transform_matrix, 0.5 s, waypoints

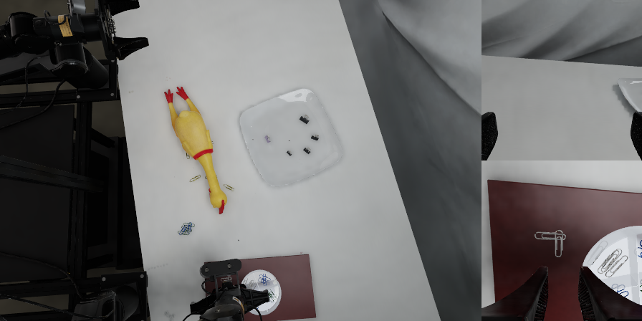R 261 -327 56, 2 0 -100, 100 -6 2, 23. L 182 309 196, 98 5 -18, 6 -100 5, 100. Camera 319 -160 757, 4 19 -98, 98 -21 0
right matrix: 0.060 0.998 0.017 0.261 0.998 -0.060 -0.003 -0.327 -0.002 0.017 -1.000 0.056; gripper: 0.023
left matrix: 0.179 0.059 0.982 0.182 0.056 -0.997 0.050 0.309 0.982 0.046 -0.182 0.196; gripper: 0.100

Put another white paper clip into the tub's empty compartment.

right matrix: 0.049 0.999 0.019 0.258 0.999 -0.049 -0.004 -0.327 -0.004 0.019 -1.000 0.043
left matrix: 0.179 0.059 0.982 0.182 0.056 -0.997 0.049 0.309 0.982 0.047 -0.182 0.196
